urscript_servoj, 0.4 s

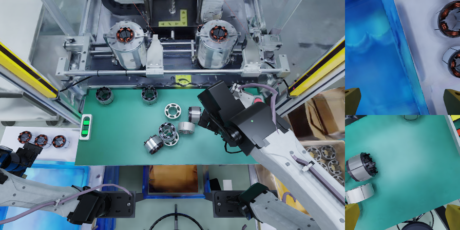R joints 32 69 58 -66 18 55, 221 -148 372, 34 -13 -93, -42 -91 -3, 86. L joints 66 118 53 -13 -1 -3, 140 553 138, 7 20 -98, 94 -35 -1, 85. Camera 45 -3 944, 34 1 -94, -1 -100 -1
servoj([0.5600, 1.2016, 1.0112, -1.1529, 0.3077, 0.9659]) # right
rq_move(22) # right
servoj([1.1478, 2.0639, 0.9231, -0.2231, -0.0097, -0.0578]) # left
rq_move(24) # left

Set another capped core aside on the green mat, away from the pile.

servoj([0.7164, 1.3476, 1.1100, -1.1951, 0.3654, 1.2457]) # right
rq_move(21) # right
servoj([1.2778, 1.8628, 0.8691, -0.3228, 0.0847, 0.2321]) # left
rq_move(20) # left
